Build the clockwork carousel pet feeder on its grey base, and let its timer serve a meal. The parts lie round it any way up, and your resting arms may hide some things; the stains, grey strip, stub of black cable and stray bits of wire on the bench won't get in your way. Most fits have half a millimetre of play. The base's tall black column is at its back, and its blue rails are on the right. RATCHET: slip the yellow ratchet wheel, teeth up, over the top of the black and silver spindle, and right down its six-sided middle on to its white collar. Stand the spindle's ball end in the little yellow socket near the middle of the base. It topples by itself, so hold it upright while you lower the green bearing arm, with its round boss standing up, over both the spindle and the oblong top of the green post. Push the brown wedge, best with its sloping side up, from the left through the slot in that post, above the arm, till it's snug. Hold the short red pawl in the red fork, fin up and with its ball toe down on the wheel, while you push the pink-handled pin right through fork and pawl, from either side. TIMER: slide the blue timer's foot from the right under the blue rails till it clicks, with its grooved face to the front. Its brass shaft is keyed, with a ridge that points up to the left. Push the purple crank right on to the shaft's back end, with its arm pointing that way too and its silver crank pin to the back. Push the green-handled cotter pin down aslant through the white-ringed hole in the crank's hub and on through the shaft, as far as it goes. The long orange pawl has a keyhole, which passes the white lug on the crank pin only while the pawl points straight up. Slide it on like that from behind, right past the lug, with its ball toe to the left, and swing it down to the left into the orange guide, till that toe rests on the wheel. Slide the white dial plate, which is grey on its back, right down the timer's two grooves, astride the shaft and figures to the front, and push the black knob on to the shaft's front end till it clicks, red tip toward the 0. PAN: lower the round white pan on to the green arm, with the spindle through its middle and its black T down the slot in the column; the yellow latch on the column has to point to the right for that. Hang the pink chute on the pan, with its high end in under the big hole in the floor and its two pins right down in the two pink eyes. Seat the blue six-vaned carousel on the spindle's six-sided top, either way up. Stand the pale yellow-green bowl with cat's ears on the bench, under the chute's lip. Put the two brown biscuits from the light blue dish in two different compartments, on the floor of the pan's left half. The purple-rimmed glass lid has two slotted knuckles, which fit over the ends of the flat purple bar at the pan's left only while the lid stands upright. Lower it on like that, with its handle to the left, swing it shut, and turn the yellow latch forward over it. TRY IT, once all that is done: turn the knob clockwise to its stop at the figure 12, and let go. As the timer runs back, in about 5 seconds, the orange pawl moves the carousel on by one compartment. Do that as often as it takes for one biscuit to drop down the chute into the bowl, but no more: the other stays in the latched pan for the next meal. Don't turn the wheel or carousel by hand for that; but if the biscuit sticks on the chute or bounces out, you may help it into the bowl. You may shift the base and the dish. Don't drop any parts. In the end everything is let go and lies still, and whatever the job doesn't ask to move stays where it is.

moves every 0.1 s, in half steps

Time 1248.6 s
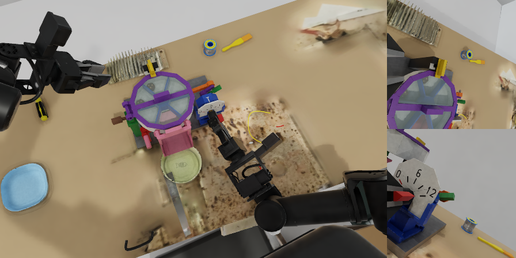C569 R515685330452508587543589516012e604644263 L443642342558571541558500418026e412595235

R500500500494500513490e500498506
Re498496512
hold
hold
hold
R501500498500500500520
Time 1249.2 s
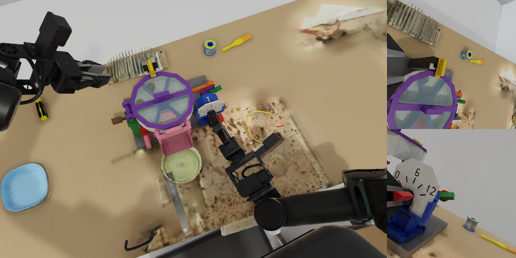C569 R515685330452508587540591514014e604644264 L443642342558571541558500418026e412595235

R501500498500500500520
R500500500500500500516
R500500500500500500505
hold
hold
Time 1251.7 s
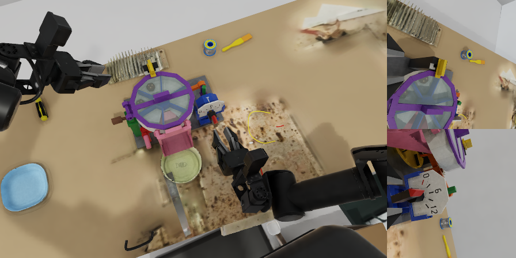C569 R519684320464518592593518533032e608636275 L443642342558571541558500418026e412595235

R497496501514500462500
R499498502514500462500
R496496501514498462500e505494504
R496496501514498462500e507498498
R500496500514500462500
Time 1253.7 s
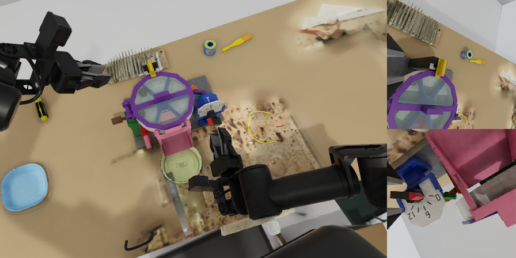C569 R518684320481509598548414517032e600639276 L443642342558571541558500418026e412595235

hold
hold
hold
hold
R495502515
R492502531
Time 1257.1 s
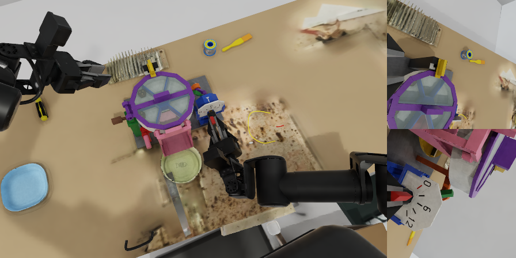C569 R515685329474516595585457531012e607639270 L443642342558571541558500418026e412595235

R500504500483500549490
R501504498481500548490e506498500
R501504498481500547490e500496506
R498504499483500547490
R498504499483500547490
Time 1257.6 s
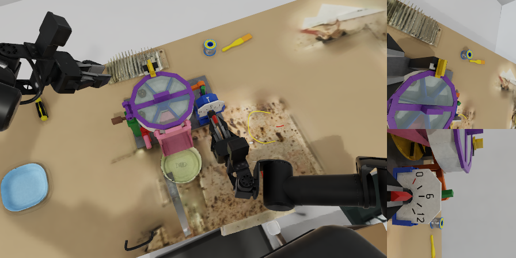C569 R515685330466517592594505534012e608640268 L443642342558571541558500418026e412595235

R498504499481500548490
R499504497481500548490e487506502
R499504497483500547490e483504507
R495504496483498547490
R496504499481500548490
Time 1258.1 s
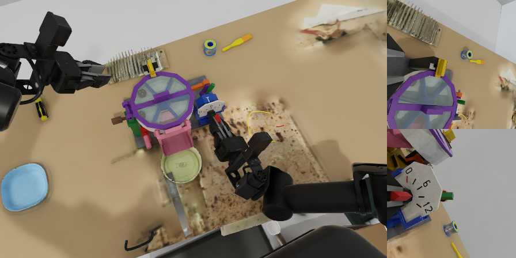C569 R515685330458515589580552529012e606642265 L443642342558571541558500418026e412595235

R497504497481502547490
R497502497481502547490e485506502
R495502496483500547490e487502508
R493502496486498540490
R495502496485500533490
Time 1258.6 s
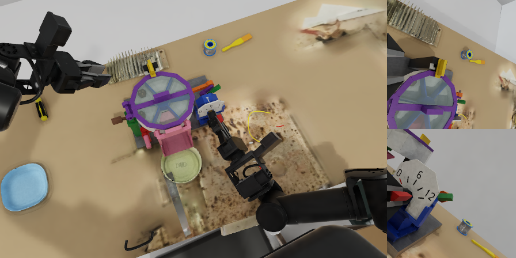C569 R516685330453509588552583519012e604644264 L443642342558571541558500418026e412595235

R495502496487500527490
R495502496490500524490e499498504
R495502496493500515490e496498511
R493502496
R495502496
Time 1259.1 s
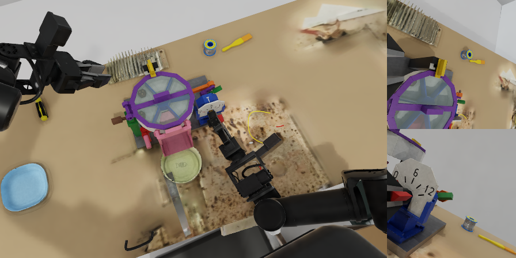C569 R516685330453507588540590514012e604644264 L443642342558571541558500418026e412595235

R495502496
R495502496
R493502496
R493502496
R495502496
R495502496
R495502496
R495502496
R495502496
R495502496
R495502496500498500520
R495502496500498500520
R498500499500500500516
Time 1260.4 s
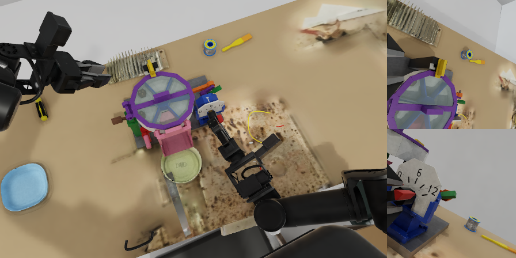C569 R515685329451508587540591514029e604644264 L443642342558571541558500418026e412595235

R501498504
R501498504
R501498503
R503498503
R503498503
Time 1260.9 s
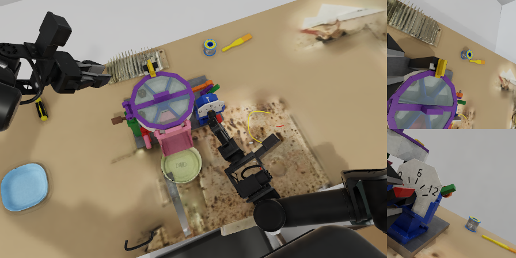C569 R515685329451508587540591514032e604644263 L443642342558571541558500418026e412595235

R503498503
R511496491
R518496476
R526498458
R530498451
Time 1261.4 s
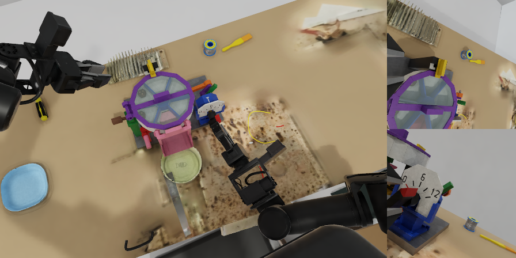C569 R518684323452507587540591514032e606643262 L443642342558571541558500418026e412595235

R520502469e511494504
R509502490e503494511
R499494504
R505496506
R505498504
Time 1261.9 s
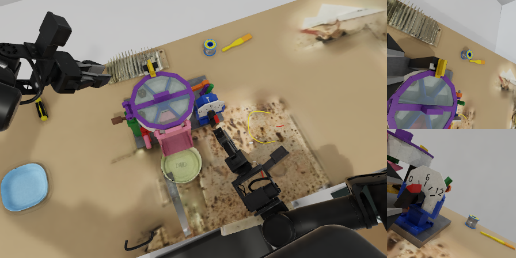C569 R519685320452508587540591514032e607643262 L443642342558571541558500418026e412595235

R503498503
R503498503
R503498503
R503498503
R503498503
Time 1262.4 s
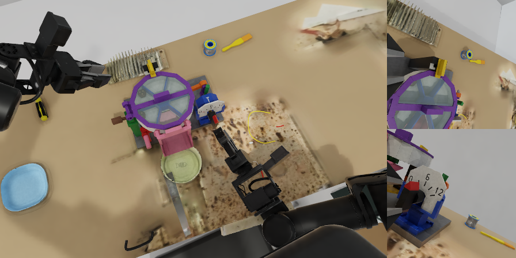C569 R519685320452508587540591514032e607643262 L443642342558571541558500418026e412595235

R503498503
R503498503
hold
hold
hold
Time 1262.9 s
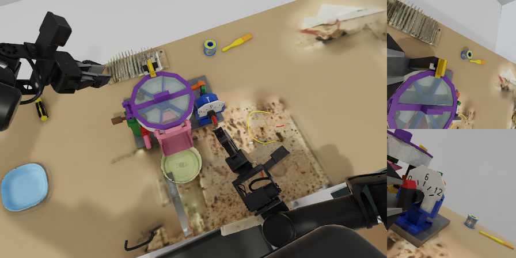C569 R520684320452508587540591514032e608643262 L443642342558571541558500418026e412595235

hold
hold
hold
hold
hold
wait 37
done
